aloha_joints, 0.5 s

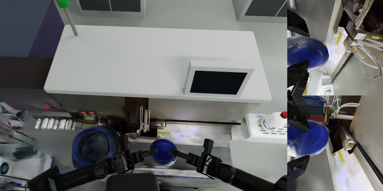R joints -55 -88 105 -122 -120 2 6, 317 -215 187, 46 63 -63, -8 -68 -73, 66. L joints -28 42 -73 -120 109 1 36, 326 -94 189, 37 -69 -63, -2 -68 74, 65. Camera 75 -40 1342, 47 -1 -88, -2 -100 -1
[-0.493, 0.735, -1.271, -2.093, 1.900, 0.024, 0.635, 0.68, -0.969, -1.542, 1.839, -2.134, -2.094, 0.033, 0.100, 0.69]

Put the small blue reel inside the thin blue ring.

[-0.515, 1.026, -1.149, -2.406, 2.087, 0.056, 0.641, 0.64, -1.042, -1.586, 1.765, -2.468, -2.178, -0.006, -0.155, 0.64]
